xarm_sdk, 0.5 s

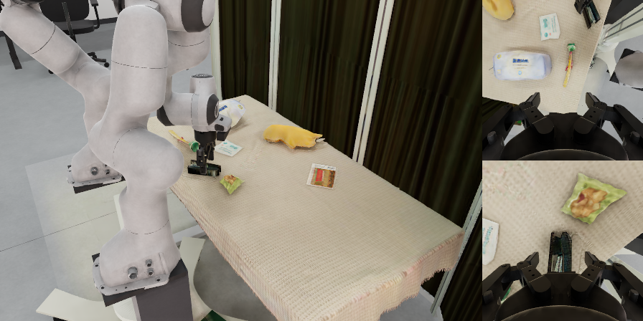R 296 68 34, 0 0 -100, -65 -76 0, 85. L 317 371 284, 0 1 -100, -96 -29 0, 85. Camera -134 -1005 777, 40 75 -53, 88 -47 0
right.set_servo_cartesian([296.5, 67.8, 34.5, 179.9, 0.0, -40.5])
right.set_gripper_position(849)
left.set_servo_cartesian([316.5, 370.6, 284.4, -180.0, 0.3, -72.9])
left.set_gripper_position(846)

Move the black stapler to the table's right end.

right.set_servo_cartesian([296.2, 75.0, 17.2, 180.0, 0.2, -41.9])
right.set_gripper_position(840)
left.set_gripper_position(845)
